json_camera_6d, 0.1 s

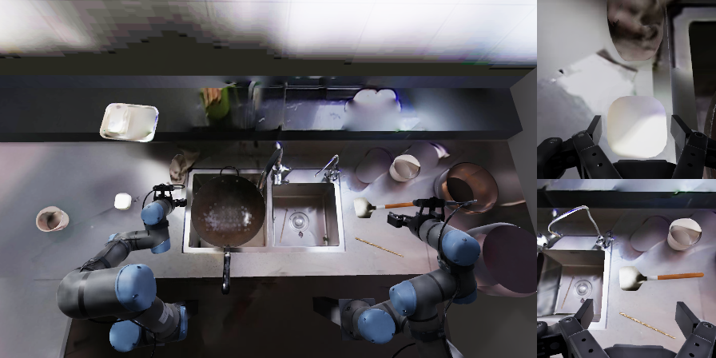R 460 121 1029, -3 -17 99, 100 1 4, 88. L -445 102 1420, -4 -10 99, 100 -1 4, 77. Camera 1413, 3 -32 -95
{"right": {"position": [0.460, 0.121, 1.029], "rotation": [0.011, -0.986, -0.165, 0.999, 0.006, 0.035], "gripper": 0.088}, "left": {"position": [-0.445, 0.102, 1.420], "rotation": [-0.010, -0.995, -0.100, 0.999, -0.014, 0.036], "gripper": 0.077}}

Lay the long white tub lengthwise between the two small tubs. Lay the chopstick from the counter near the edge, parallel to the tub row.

{"right": {"position": [0.460, 0.121, 1.029], "rotation": [0.011, -0.986, -0.165, 0.999, 0.006, 0.035], "gripper": 0.088}, "left": {"position": [-0.445, 0.102, 1.420], "rotation": [-0.010, -0.995, -0.103, 0.999, -0.014, 0.036], "gripper": 0.077}}
